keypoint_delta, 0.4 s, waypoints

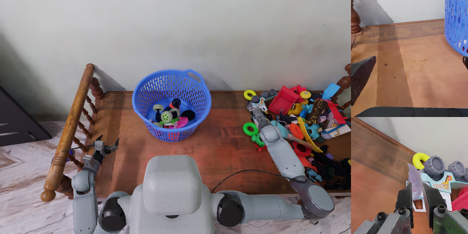R 542 996 722, 8 47 88, 82 -54 21, 13. L -356 1002 514, 19 27 95, 98 0 -19, 101. Camera 1152, 2 84 55, 100 -3 0

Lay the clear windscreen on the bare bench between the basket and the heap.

R388564441476511488450526491
